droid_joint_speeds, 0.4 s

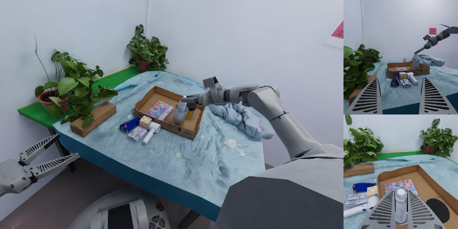R joints -79 -59 22 -106 39 -46 38, 462 -389 232, 74 37 -56, 48 -88 5, 30. L joints 87 71 34 -93 -59 -47 -35, 285 158 169, 57 -82 0, -82 -57 0, 110. Base. Head -24 41. Camera -109 0 632, 68 -40 -61, -35 -91 20

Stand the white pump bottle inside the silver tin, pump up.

[-0.03, 0.07, -0.10, 0.09, -0.07, 0.16, -0.01, 1.00, 0.00, 0.00, 0.00, 0.00, 0.00, 0.00, 0.00, 0.09, 0.000, 0.000, 0.000, 0.00, 0.00]
